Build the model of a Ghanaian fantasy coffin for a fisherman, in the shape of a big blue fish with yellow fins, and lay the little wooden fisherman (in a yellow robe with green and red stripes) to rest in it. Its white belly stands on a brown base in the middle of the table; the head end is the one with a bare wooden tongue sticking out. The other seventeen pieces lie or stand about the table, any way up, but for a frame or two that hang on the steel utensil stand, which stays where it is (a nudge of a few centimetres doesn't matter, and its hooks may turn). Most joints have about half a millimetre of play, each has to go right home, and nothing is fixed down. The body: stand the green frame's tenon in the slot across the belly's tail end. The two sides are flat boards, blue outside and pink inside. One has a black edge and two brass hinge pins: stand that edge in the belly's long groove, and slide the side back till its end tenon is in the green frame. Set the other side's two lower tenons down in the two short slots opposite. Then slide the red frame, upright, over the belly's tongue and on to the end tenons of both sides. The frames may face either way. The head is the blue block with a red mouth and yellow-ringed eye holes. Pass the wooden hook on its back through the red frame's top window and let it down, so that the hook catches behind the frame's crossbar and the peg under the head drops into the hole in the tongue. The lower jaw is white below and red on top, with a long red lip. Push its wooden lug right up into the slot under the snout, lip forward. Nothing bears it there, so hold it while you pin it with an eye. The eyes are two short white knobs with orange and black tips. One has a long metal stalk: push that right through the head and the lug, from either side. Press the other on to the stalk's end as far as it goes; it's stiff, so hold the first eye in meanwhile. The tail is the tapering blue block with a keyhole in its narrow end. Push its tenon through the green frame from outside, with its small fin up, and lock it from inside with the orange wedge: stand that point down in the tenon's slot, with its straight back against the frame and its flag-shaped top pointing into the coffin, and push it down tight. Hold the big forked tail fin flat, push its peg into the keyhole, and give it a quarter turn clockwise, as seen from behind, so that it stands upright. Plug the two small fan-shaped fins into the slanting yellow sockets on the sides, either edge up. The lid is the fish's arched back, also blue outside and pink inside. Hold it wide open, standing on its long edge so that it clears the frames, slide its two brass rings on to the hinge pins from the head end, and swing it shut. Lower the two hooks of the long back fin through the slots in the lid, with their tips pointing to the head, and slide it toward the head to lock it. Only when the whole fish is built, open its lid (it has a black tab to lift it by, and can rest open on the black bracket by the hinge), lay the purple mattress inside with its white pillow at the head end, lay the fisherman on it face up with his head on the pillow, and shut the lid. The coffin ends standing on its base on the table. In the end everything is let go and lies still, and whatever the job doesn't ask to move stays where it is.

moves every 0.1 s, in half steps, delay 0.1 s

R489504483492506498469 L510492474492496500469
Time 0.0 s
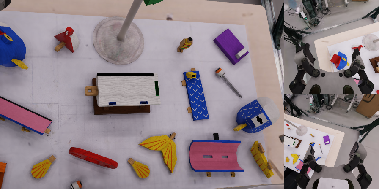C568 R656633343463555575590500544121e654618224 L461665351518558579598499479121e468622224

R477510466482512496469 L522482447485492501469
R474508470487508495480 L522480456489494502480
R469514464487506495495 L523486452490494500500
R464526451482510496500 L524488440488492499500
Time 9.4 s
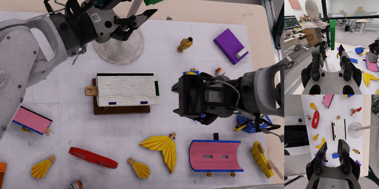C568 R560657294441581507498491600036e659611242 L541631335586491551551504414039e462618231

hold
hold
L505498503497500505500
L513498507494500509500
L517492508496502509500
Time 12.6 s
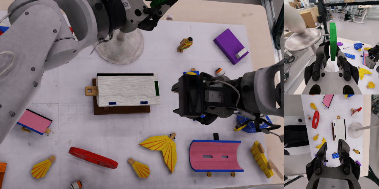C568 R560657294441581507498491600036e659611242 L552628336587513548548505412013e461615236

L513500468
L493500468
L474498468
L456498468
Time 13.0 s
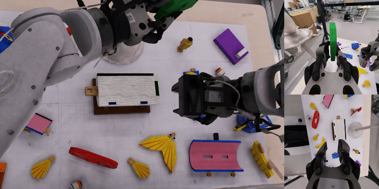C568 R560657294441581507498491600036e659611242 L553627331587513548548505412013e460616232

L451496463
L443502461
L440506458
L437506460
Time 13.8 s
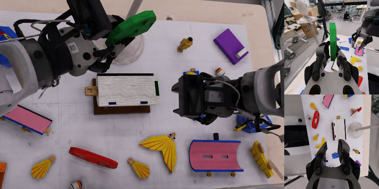C568 R560657294441581507498491600036e659611242 L531629316587513548548505412013e444608214

L458520476500506500490
L449522470500512498490
L435536471500510502490
L457524480500506502490
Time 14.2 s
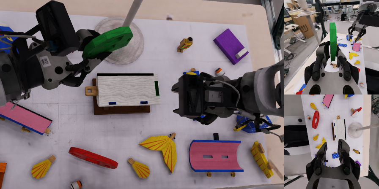C568 R560657294441581507498491600036e659611242 L520633308589512543543505410013e439603211

L465534482500514500490
L463544473502524498490e487484538
L458552478502522498490e485482548
L477560476502526500490
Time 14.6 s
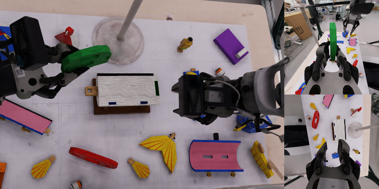C568 R560657294441581507498491600036e659611242 L513640303594510532531506405013e437601214

L495568478502530500490
L503556486502524498490
L522548495500518498490e523508562
L540550495502518500490e530510566
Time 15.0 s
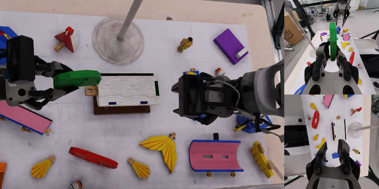C568 R560657294441581507498491600036e659611242 L511651298598510515514508401013e440603224

L549554490502522500490
L531534497500514498490
L536528502
L549532501
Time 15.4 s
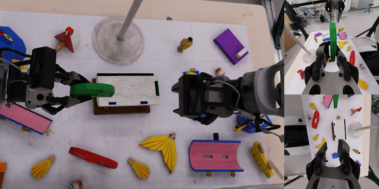C568 R560657294441581506498491600036e659611242 L520661297600508503502509400013e447606235

L562538495
L540526496e519508516
L542522497e518506518
L553528499
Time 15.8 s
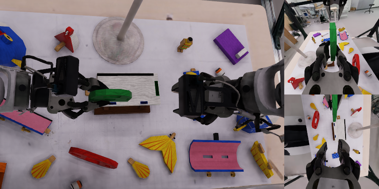C568 R560657294441581506498491600036e659611242 L530667297600508503502509400013e453610238

L568528497
L546518498
L544518497
L549522501
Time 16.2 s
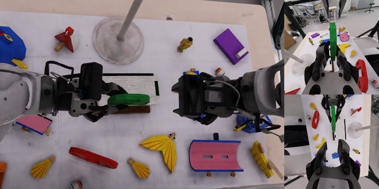C568 R560657294441581507498491600036e659611242 L541671296600508503502509400013e460613240

L554518498
L541516499
L523510499
L520508500
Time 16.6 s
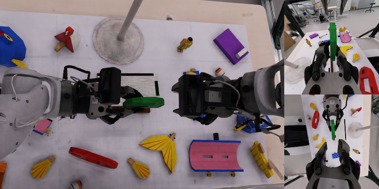C568 R560657294441581507498491600036e659611242 L550675296600508503502509400013e466615242

L520508500
L521506498
L516506501
L514506501
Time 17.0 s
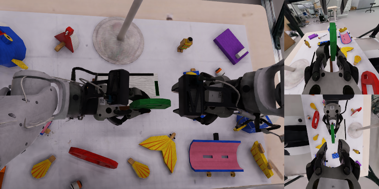C568 R560657294441581506498491600036e659611242 L554676296600508503502509400013e469616242

L512506501
L512504501
L512504501
L508502502
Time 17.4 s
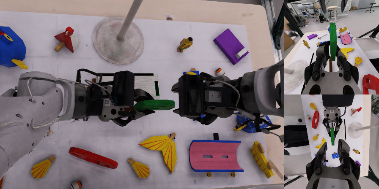C568 R560657294441581506498491600036e659611242 L557677296600508503502509400013e471617243

hold
hold
hold
R493510503500498502500
R487518503501498506500
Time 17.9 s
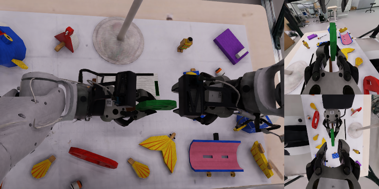C568 R560657294441581506498491600036e659611241 L558677296600508503502509400013e472617243

R485526503498498508500
R484528499498496508500
R486526499499496506500
R488522497497498505500e499498506
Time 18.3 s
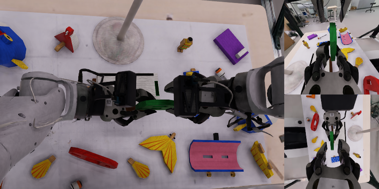C568 R557661295437577505496490599036e658613241 L558677296600508503502509400013e472617243

R490518500499498506500e502494509
R498512502
R500512502
R496512501500498502500
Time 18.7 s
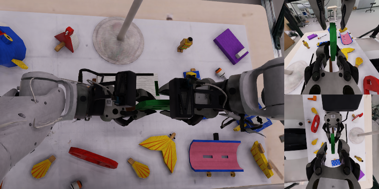C568 R555664295434575504495491599036e657613242 L558677296600508503502509400013e472617243

R492514500
R492514500499498504500e502496511
R494508501499500504464e504492511
R503506503500500498464
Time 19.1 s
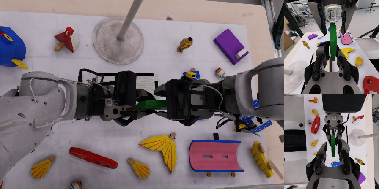C568 R553666295432573503494491599029e657613242 L558677296600508503502509400013e472617243

R503502503500500498478
R502502500500500498488
R502502500500500500488
R502502500500500500488
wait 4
L500500500500500502515
L500500500500500500515
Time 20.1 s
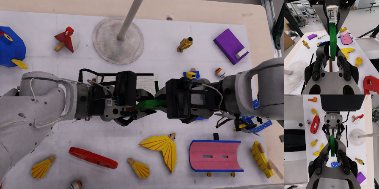C568 R554666295432573503495491599012e657612243 L558677296600509503502509400013e472617243

L500500500500500500512
hold
hold
hold
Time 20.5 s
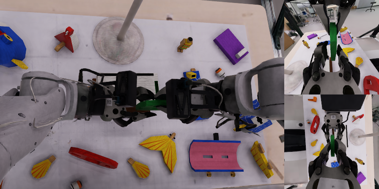C568 R554666295432573503495491599012e658612243 L558677296600509503502509400026e471617243

hold
R518490500500504500490 L486498499
R537478500500508500490 L472498498
R540478505500520500490 L464498498
R533482509500532502490 L466498499
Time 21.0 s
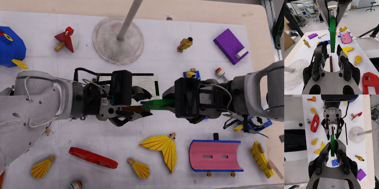C568 R558664296432573507500491600012e661610241 L554677296600509503502509400026e469616243

R525488506497536503490 L468498497
R523488505497536503490 L468498497
R521490509497536503490 L460496504502502500540
R518492510499536504490 L453494508504504501540
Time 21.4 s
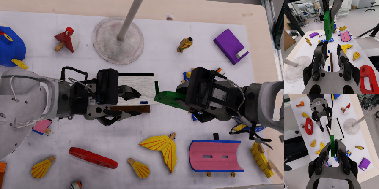C568 R564661299435572524527492596012e666607234 L548676296600509503502509400033e466615242

R512494511499534504490 L442494520511502505540
R508496510498530502490 L433494526517500508531
R504496509500522502490 L444496522513500507519
R501496513499526504490 L463502519518494512508
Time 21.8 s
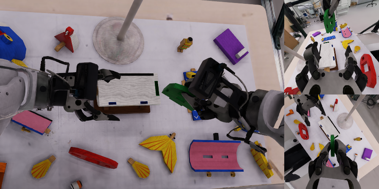C568 R567660302442572539549493587012e666608230 L536675300599511503501517401085e461612243

R502498517499536506490 L478506518525486518500
R498498518499538506490 L498508510522480519500
R496502518499536506490 L520514502518478520500
R492504519499536506490 L538518496514478519500
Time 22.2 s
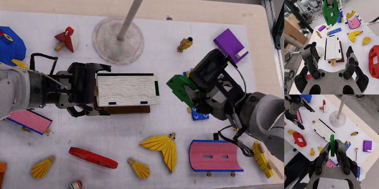C568 R570661307452570553570494571012e662612226 L533678304596524516508533406089e454611237

R488508516497536505490 L542520495512478521500
R486510517497536505490 L544520495510478521500
R484510519499536506490 L542520495508478518500
R480512518499536506490e429544488 L536518496505484513500
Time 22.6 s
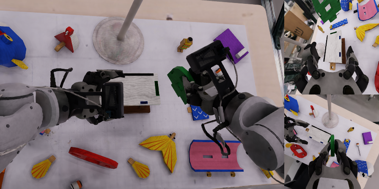C568 R570662312467570563587496549012e653619224 L541683304586538535517544412089e453613228

R476514517499538506490e422542491 L532514495502488511500
R473518512496538507490 L527512500502488511500
R471516510497532505490 L525510497502490509500
R478508507499520504490 L517506498501496504500
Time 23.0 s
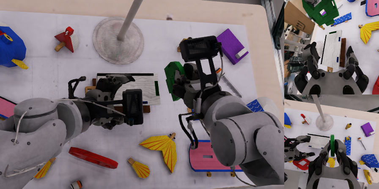C568 R567666316484570570597499524012e639626223 L546686304578544544521547415089e455616224

R478506505499514504490e440518476 L507502497
R484508507500516502490e433518469
R484512500497516505490
R490512498497508503490
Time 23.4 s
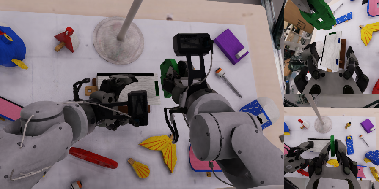C568 R564668317492570571599500512012e628630220 L548686304577545545522548415089e456616223

R498512500
R500514500e475502472
R498514500e470502469
R497510497
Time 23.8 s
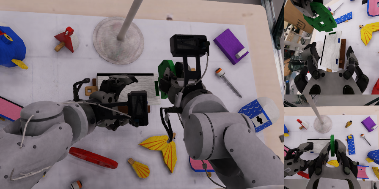C568 R564670318493570571599500510012e624630217 L548686304577545545522548415089e456616223

hold
hold
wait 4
R499500496500500502505
R499502494
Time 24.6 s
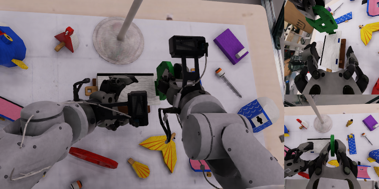C568 R564671317493570571600501509012e622631215 L548686304577545545521548415089e456616223

R499502494
Re494500489
R500504500e490500488
R500512500
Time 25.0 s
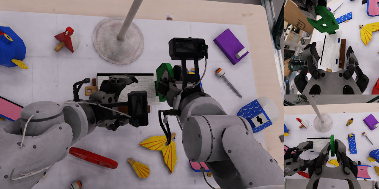C568 R564672317492570571600501510013e622631214 L548686304577545545521548415089e456616223

R500518500
R500520498
R500518498
R500518498e488500487
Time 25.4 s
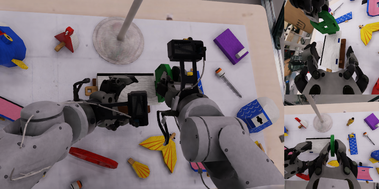C568 R564674317492570571600501509013e621631213 L548686304577545545521548415089e456616223

R498514498e487500487
R498512498
R498514498
R500512498
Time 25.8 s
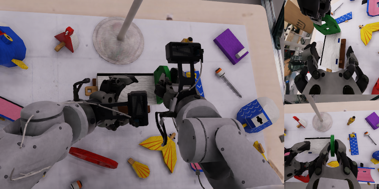C568 R564677317492570571600501509013e619630211 L548686304577545545521548415089e456616223

R500506498
hold
R498504498
R498504498
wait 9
R500504498500500502516
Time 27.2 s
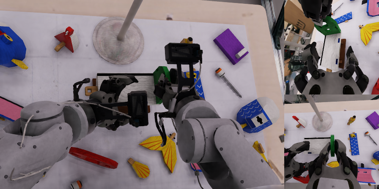C568 R564678317492570571600501509013e619630211 L548686304577545545521548415089e456616223

R500504498500500502516
R500502498500500500511
hold
hold
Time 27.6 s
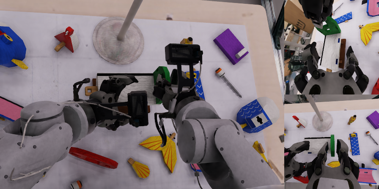C568 R564678317492570571600502509027e619630211 L548686304577545545521548415089e456616223

hold
hold
R502490490 L484490497504494511460
R502480480 L467480491508490520460
R501476476 L449476483511488525460
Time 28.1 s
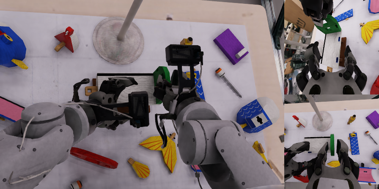C568 R564677316492570571600502509027e619630210 L546686304573549547521550416067e454615222

R501476476 L435480480512486529475
R501484484 L458486485506492518487
R501484486 L458490485507492514500
R502482482e495496478 L438494484509488523500
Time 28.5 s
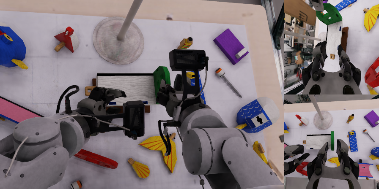C568 R564673312492570571600502509027e621629207 L536682301561556556518559422033e447611215

R499484485e492496480 L447500480506490520500
R503490476502498500540 L449500481508492518500
R509492467505496497540 L436502482509490523500
R508496465503494495540 L439506478506490520500
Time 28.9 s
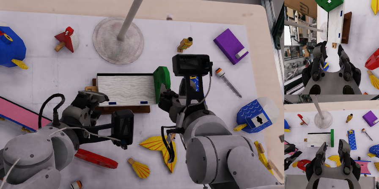C568 R565671308492569572599501510049e622628203 L524682297547561564513567427033e442607210

R508516465507488495531 L443508479508490518500
R512534464513482497519 L435512480509490523500
R515546458510482494507 L440514476505490522500
R513560476509484496500 L442516477506490520500
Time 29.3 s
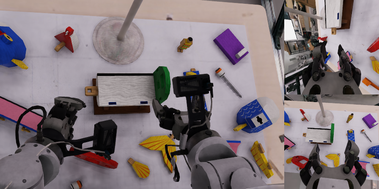C568 R566674301486563576598498519089e629625197 L511684294533563571508573432033e439603206

R507570497510482500500 L438520476508490520500
R512572503508484500500 L440524476508490520500
R512560511506488501500 L440528475507490522500
R509552516505490503500 L438530476507490524500
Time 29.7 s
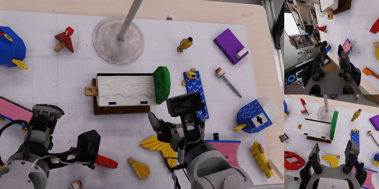C568 R567686300476558578595497531089e634624197 L499687290518561577501578437033e438601203

R506540518505494503500 L449528479506490520500
R506522510 L457528482506490518500
R503504505 L461528483506492518500
R499496504 L465528484505492515500
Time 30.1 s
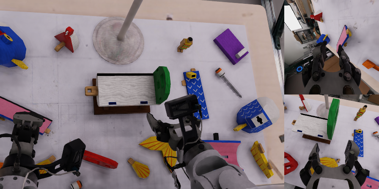C568 R568693302472555579594497535089e634624199 L488693287504559581493581442033e439602200

R499498504 L472522488504494511500
R499498504 L486512491501496506500
R499498504 L487510493501496506500
R500498502 L489512494503496507500
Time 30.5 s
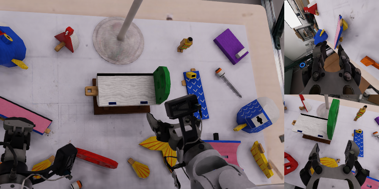C568 R568693302472555579594497535089e634624199 L483696285496557582489582443033e441604199

R500498502 L487514493503496507500
L489512494503496507500
L489512495503496507500
L489512494503498505500
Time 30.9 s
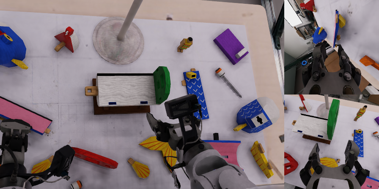C568 R568693302472555579594497535089e634624199 L481699285491555583486582445033e443606199

L489510494503498505500
L493508496
L498504498
hold
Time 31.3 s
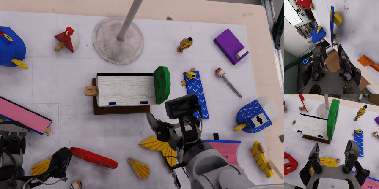C568 R568693302472555579594497535089e634624199 L479700284489553584484582446033e445607199

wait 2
L498506510
L498512520498498502500
L498514526
L499512531
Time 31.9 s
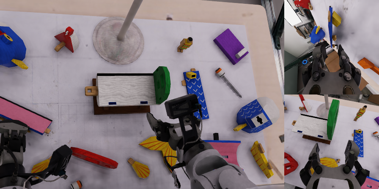C568 R568693302472555579594497535089e634624199 L479702286488554583484582445033e446609200

L496508520
L496506518
L499510516
L498508518500500502500
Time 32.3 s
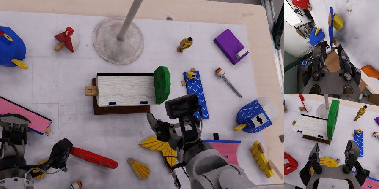C568 R568693302472555579594497535089e634624199 L479704289488554583484582445033e448611202

L497504514
L497504512
L497506514
L497506516
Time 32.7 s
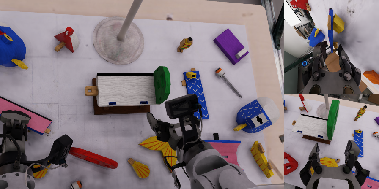C568 R568693302472555579594497535089e634624199 L479706292488554583483582444033e449612203

L497506516
L498504510
L499500506498500500467
L499500504498500500467
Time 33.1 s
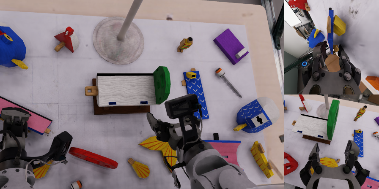C568 R568693302472555579594497535089e634624199 L479707293488555583483581444027e450613204

L499498506500500500481
L496502499500500500494
L498500500500500500494
L498500500500500502494
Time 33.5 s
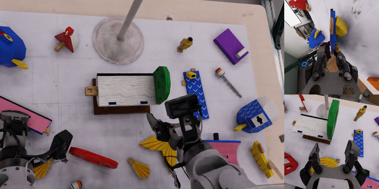C568 R568693302472555579594497535089e634624199 L479707294488554583484581444007e450613205

hold
hold
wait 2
L498488500
L498474500
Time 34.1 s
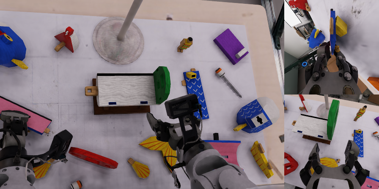C568 R568693302472555579594497535089e634624199 L479707294488554583483581444007e450613205

L500464502
L501464504502502500494
L506466510503512505494
L510470512502518509494
